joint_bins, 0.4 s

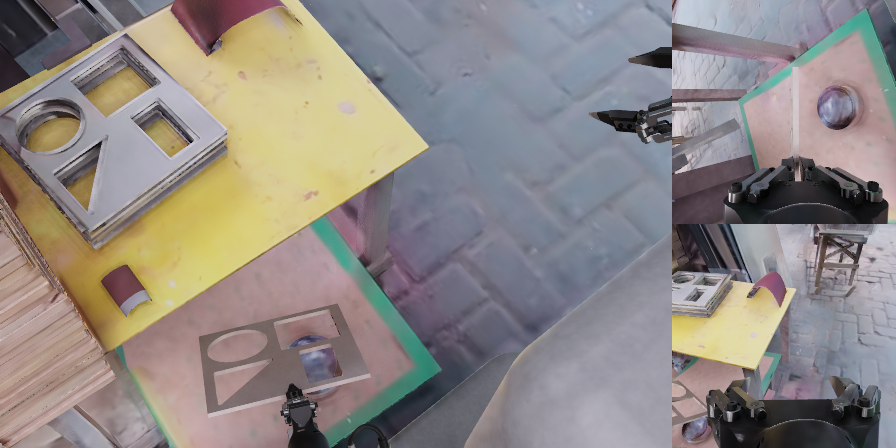R joints -124 67 69 135 30 -27 -26, 293 -320 543, 77 23 -60, 28 -96 -2, 88. L joints 74 -51 22 -95 59 23 4, 313 111 238, 68 -29 -68, -62 28 -74, 6. Camera 40 253 1335, 35 -27 -90, -61 -79 0

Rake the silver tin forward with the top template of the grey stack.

128 128 128 128 128 128 128 255 193 156 107 86 136 143 72 0
